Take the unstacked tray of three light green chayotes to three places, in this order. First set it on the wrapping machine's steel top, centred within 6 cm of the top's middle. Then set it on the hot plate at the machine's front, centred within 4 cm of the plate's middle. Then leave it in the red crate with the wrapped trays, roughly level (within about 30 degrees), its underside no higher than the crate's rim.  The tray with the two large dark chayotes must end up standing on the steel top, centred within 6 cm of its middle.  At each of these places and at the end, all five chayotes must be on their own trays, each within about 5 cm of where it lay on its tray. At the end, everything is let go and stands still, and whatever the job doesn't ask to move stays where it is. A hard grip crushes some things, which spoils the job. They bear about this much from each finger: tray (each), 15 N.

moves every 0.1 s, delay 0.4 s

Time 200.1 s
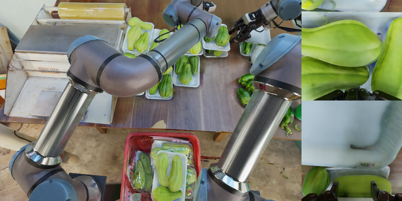C564 R599672431440580505490499400061 L559669432532594509505489599000

R496498501 L502498500
R496498501 L503498500
R495498501 L503498500
R496498501 L502498500
R496498500 L502498500
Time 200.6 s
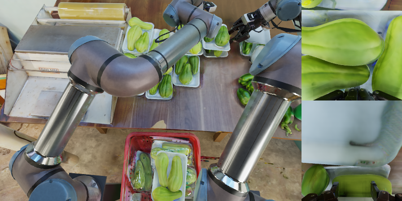C564 R598672431440580505490499400061 L559669432531595509505489599000

R496498500
R496498500
R496497500
R495497501
R496497501
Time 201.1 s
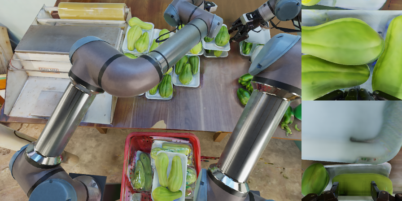C564 R597672431440580505490499400061 L560669432531595509505489599000

R497498501
R498498500
R498498500
R498498500
R498498500
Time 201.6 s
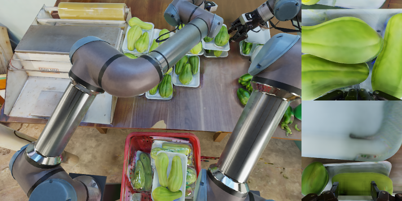C564 R596672431440580505490499401061 L560668432531595509505489599000

R499498500
R499498500
R499498500
R498498500
R497498500
R497497500 L501498500500500496500
R497495501 L502497499499500491500
R498494500 L504495499499500486500
R499493500 L505492499498500483500
R500491500 L506490499498500481500
R501491500 L507489499498500480500
R501490500 L508487499499500479500
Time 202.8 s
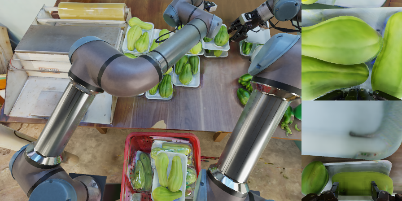C564 R596671431440580505490499401061 L560668432535593509505489599000

R502489500 L509486499499500479500
R502488500 L509484499499500479500
R501487500 L509483499499501479500
R500484500501499501500 L508481498499501481500
R499482500 L506480498499501483500
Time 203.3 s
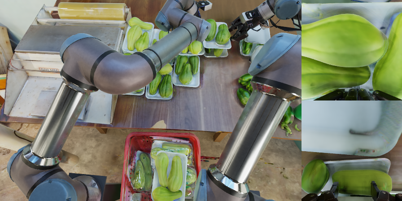C564 R596670431440580505490499401061 L562667432551586507503490600000

R497478500 L504478498499500487500
R496475501501499502500 L502477499499500489500
R493471501 L498472500499500492500
R490467501501500503500 L495467500500500494500
R484463502501500504500 L488461501500500496500
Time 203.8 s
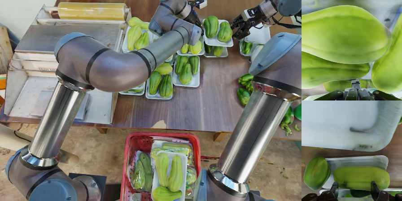C564 R596666431440580505490499400061 L564662431568573506501491600000

R478459502501500504500 L482457502
R469455503500500504500 L473454502
R462453504 L466451503
R468463503 L471461502
R476473503 L479472501
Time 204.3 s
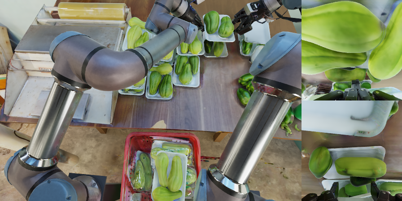C564 R594657431438578506491500400061 L563655432573568505500492600000

R486484501 L488482500
R492490501 L494489500
R496494500 L497493500
R497496500 L498495500
R498496500 L499495499
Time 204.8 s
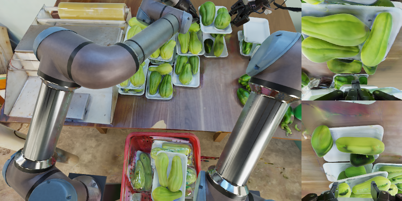C564 R586647432436577506491499400061 L555644432573568505500493600000

R498497500 L499495499
R498497500 L500495499
R499497500 L500496500
R484487498 L485485497
R470477495 L471475494
R451464491 L453462491
R438454488 L439452488
R429448486 L430446487501501500500
R443458489 L444456489
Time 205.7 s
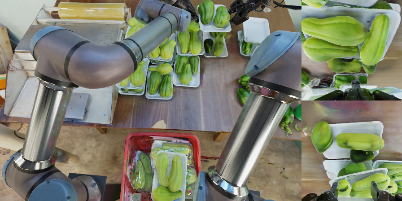C564 R583644432436576506491499400061 L552642432573568505500493600000

R440456488 L441455488
R438455488 L439453488
R431450486 L432448486
R445459489 L445458489
R441457488501501500500 L442455488
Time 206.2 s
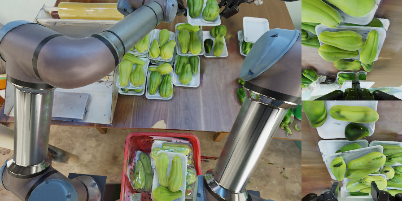C564 R566632429436576506491499400061 L535629429573568505500492600000

R438455487 L439454488
R445462489 L445461489500501499500
R453470491 L453468491
R462479493 L463477493
R469485495 L469483494
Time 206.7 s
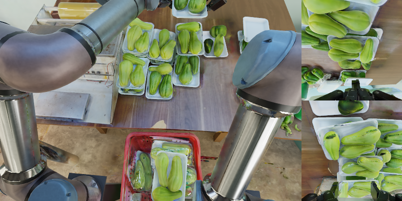C564 R549620425436577506490499400061 L519618426573568505501492600000

R472488496 L473487495
R474489496 L475488496
R475490496 L475489496
R476490497 L476489496
R476493497 L476492497
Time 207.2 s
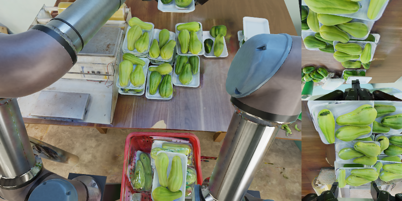C564 R535612423436577507490500401061 L504609423573568504501492600000

R475496498 L476495497
R475498498 L476498498
R475500498 L475499498
R475501498 L475500498
R475502498 L475500498
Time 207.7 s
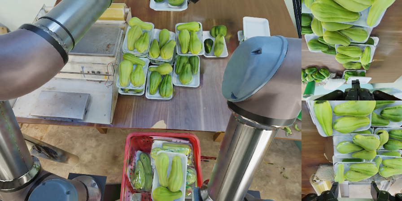C564 R529610422436577507490500401061 L498607422573568504501492600000

R474502498 L475501498
R475502498 L475501498
R475502498 L475501498
R475503498 L476502498
R475504499 L476503498
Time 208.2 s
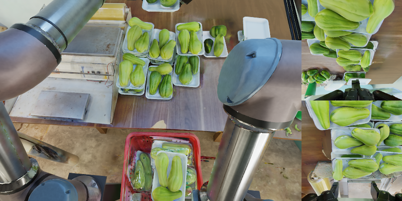C564 R521610421436577507490500401061 L490608422573568504501492600000

R475504499 L476503498501501500500
R475505499 L475503498
R475506499500501500500 L475503498
R475507499 L475504499
R476508499 L476504499
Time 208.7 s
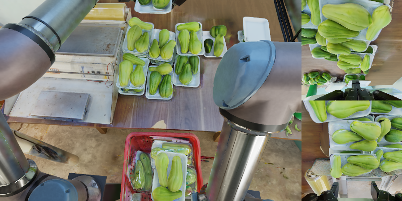C564 R513611421436577507490500401061 L483609422573568504501492600000

R476508499 L476504499
R476508499 L476504498
R476508499 L476503498
R476508499 L475503498
R476508499 L475503498
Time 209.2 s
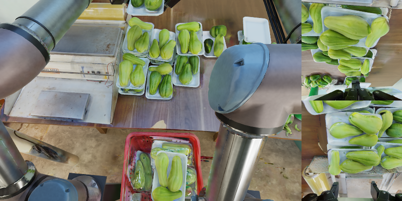C564 R507612421436577507489500401061 L476611421573568504502492600000

R476508500 L475504499
R476508500 L476504499
R476508500 L476504499
R476508500 L476504499
R476508499 L476504498
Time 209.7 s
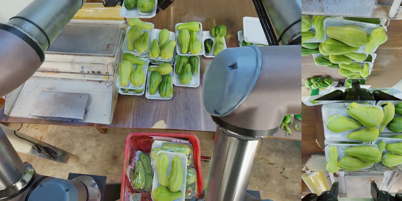C564 R499614420436577508489500401061 L469613421573568504502492600000

R476508499 L476505498
R476508499 L475505499
R476508499 L475505499
R476508499 L475506499
R476508500 L476506499
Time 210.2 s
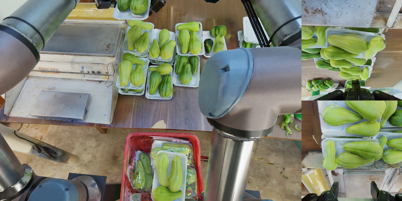C564 R492616420436577508489500401061 L461614421573568504502492600000

R476508500 L476507499
R476507500 L476507499
R476507500 L476507499500501500500
R476507500 L476507499
R475507500 L475507499
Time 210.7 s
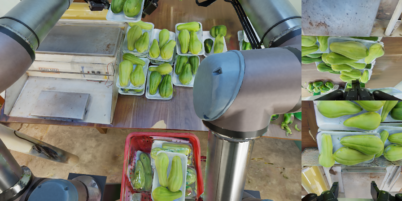C564 R485618420436577507489500401061 L455616421573568504502492600000

R476507500 L475505500
R476507500 L475505500
R476507500 L476505500
R476507500 L476505500
R476507500500501500500 L476506500
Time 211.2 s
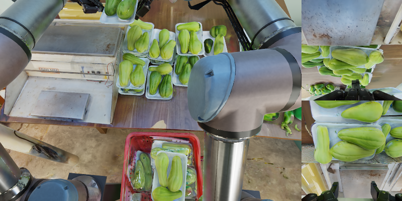C564 R478620419436577507489500401061 L447618420573568504503492600000

R476507500 L476506500
R476507500 L476506500
R476507500 L476505499
R476507500 L475505499
R476507500 L475505499
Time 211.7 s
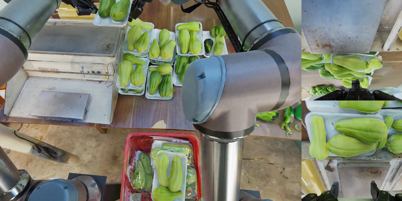C564 R471622419436577507488500401061 L440620420573568503503492600000

R476507500 L475505500
R476507500 L476506500
R476507500 L476506500
R476508500 L476506500
R476508499 L476506500
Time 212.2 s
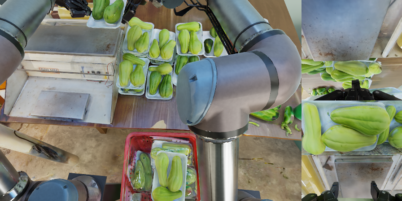C564 R463624419436577508488500401061 L432622420573568503503492600000

R476507499 L475506500
R476507499 L475506499
R475507500 L475506499
R475507500 L475506499
R476507500 L475506500500501500500
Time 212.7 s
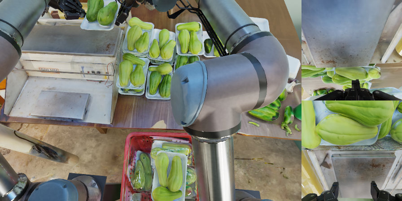C564 R455626419436577508488500401061 L425624420573568503503492600000

R476507500 L476506500
R476507500 L476506500
R476508500 L476506500
R476508500 L475506499
R475508500 L475506499
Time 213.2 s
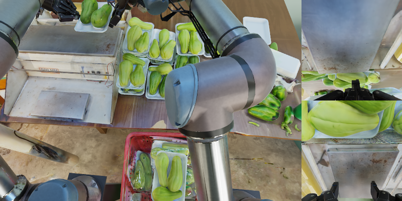C564 R448628418436577508488500401061 L418626419573568503503492600000

R475507499 L475506499
R476507500 L475506499
R476507500 L476506500
R476507500500501500500 L476506500
R476507500 L476506500
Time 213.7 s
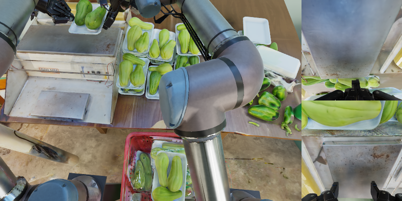C564 R442630418436577508488500401061 L411628419573568503504492600000

R476507499 L475506500
R476507499 L475506499
R475508499 L475506499
R475508500 L475506499
R476508500 L475506499
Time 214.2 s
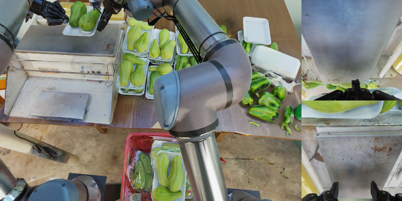C564 R434632418436577508487500401061 L403630419573568503504492600000

R476507500 L476506500
R476508500 L476506500
R476508499 L476506500
R476508499 L476506499
R476508499 L475506499
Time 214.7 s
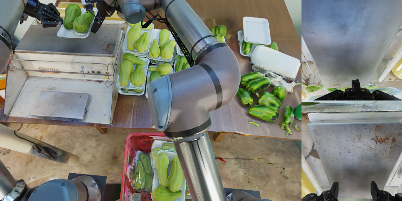C564 R427634418436577509487500401061 L397632419573568503504492600000

R476508499 L475507499
R476508499 L475507499
R476508499 L475507500
R476508499 L476507500
R478511499 L478510500
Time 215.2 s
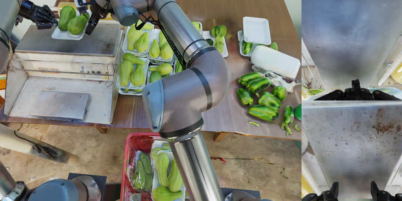C564 R420636418436577509487500401061 L390634419573568503504492600000

R480514499 L480512499
R481517499 L481515499
R483519500 L482517499500501500500
R483520500 L483518499
R486517500 L486515500
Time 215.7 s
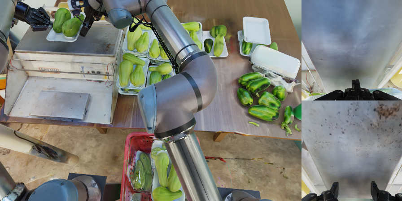C564 R412639417436577509487500401061 L382637418573568503504492600000

R490515500 L490517500
R494513500 L493518500
R497512500 L496520500
R498509500 L498516500
R499510500 L498514499
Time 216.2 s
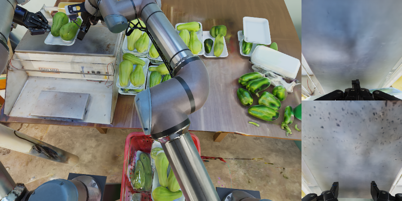C564 R408644417436577508487500401061 L377642418573568502504492600000

R500510500 L499511499
R504508499499501498500 L499508499
R508506499499501497500 L499506500
R512504498499501496500 L499504500
R513499498500500495500 L499502500
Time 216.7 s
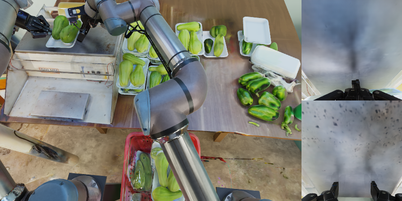C564 R407646417436577509487500401061 L377646418573568502505492600000

R514498499500500495500
R514499499500500495500
R513498500500500495500 L498501500500500502500
R512498500499500495500 L497501500501500503500
R511498500499500495500 L497501500501500504500
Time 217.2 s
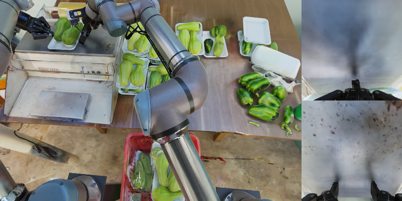C564 R409649416439579508486500401061 L377647418573568502505492600000

R511498500500500496500 L497499500501500505500
R508499501500500497500 L498497500501500504500
R508501500 L498496500501500505500
R508499501 L497497501501500506500
R508499501 L497497501501500506500
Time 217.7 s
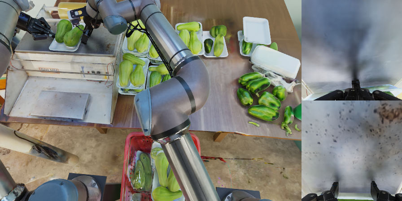C564 R412648416443582507486500401061 L375649418572570502505492600000

R507498501 L496497501501500506500
R507498501 L497497501501500506500
R506498501 L497497501501500505500
R506498501 L497497501501500504500
R505498501 L497497501501500504500
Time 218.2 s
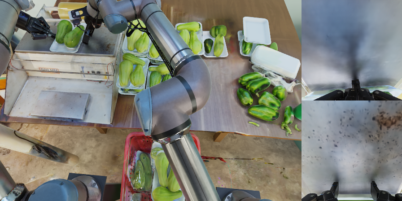C564 R414649416445583507487500401061 L375649418568573503505491599000

R505498501 L497497501501500503500
R505498501 L497497500501500503500
R505498501 L497497500500500503500
R505498501 L497497500500500503500
R504498501 L497497501500500503500
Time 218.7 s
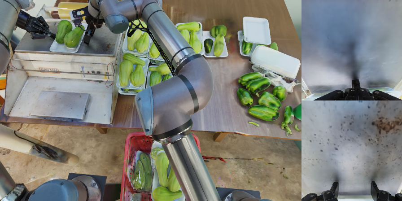C564 R415649415445583507487500401061 L373649419564576503506491599000

R504498501 L497497501501500503500
R504499501 L497496501
R503499501 L498496501
R502499501 L500496501
R502499501 L500497500
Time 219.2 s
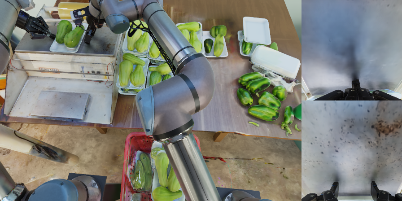C564 R416649415445583507487500401061 L372649419562578503506491599000

R501499501 L501497500
L501497500
L501498500
hold
hold
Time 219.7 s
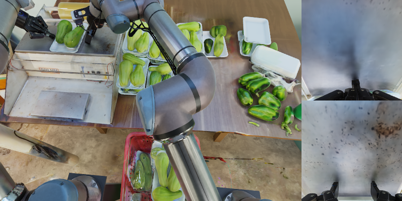C564 R416649415445583507486500401061 L371649419561579504506491599000

hold
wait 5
R505495498 L495495501
R510489497 L490489501
R516478494 L482479500500500500526
R521469492 L475471499500500500526
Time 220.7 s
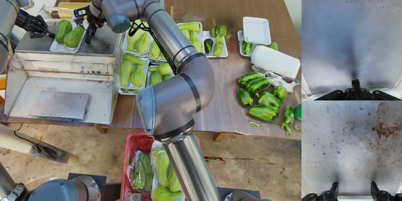C564 R417648416445583508486500401061 L372648419561579504506490599000

R523459486500500500527 L469461493500500500540
R525451479500500500527 L464453488500500500540
R524446471500500500527 L461448479500500500540
R522443463500500500527 L459445473500500500540
R516456470500500500514 L468458477500500500540
R511470478 L478471483500500500540
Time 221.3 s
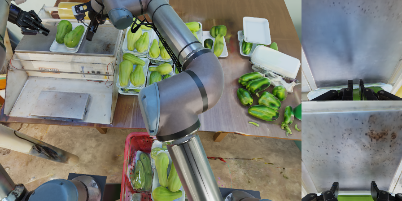C564 R421641414445583508486500401061 L366641418561579504506490599020

R506483487 L487484490500500500536
R503492493 L493492495500500500523
R502496497 L496497498500500500512
R501498498 L499500500500500500508
L501503501
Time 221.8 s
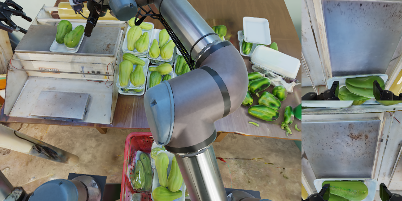C564 R427627405445583508486500401088 L356626412561579504506490599075

L502504502
L502505502
L502505502
L502504501
L502502501
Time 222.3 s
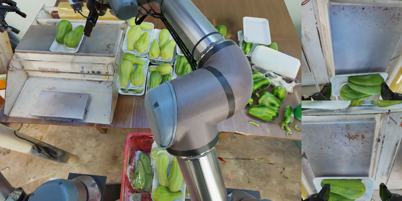C564 R428625404445583507486500401088 L355624411561579504506490599087

hold
hold
hold
hold
hold
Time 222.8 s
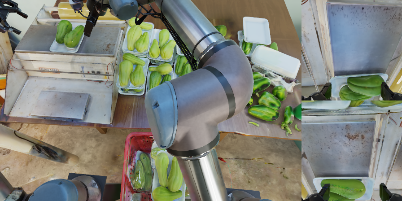C564 R428625404445583507486500401088 L355626411561579504506490599087

hold
hold
hold
hold
hold
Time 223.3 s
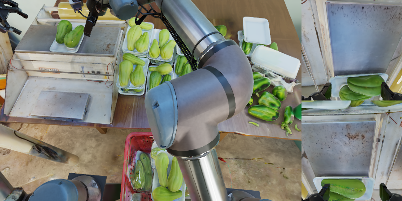C564 R428625404445583508486500401088 L355626411561579504506491599087

hold
hold
hold
hold
hold
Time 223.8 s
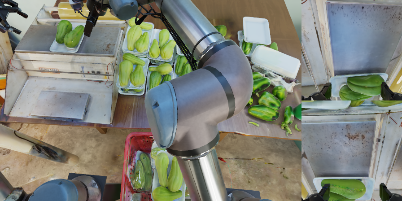C564 R428626404445583508486500401088 L355625411561579504506490599087

hold
hold
hold
